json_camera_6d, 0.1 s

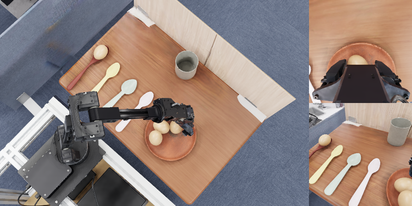R 73 63 1188, 3 25 97, 67 71 -20, 50. Camera 1210, -2 -25 -97
{"arm": {"position": [0.073, 0.063, 1.188], "rotation": [0.738, -0.659, 0.144, 0.674, 0.710, -0.204], "gripper": 0.050}}

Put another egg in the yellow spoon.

{"arm": {"position": [0.070, 0.067, 1.198], "rotation": [0.740, -0.652, 0.165, 0.672, 0.715, -0.192], "gripper": 0.050}}
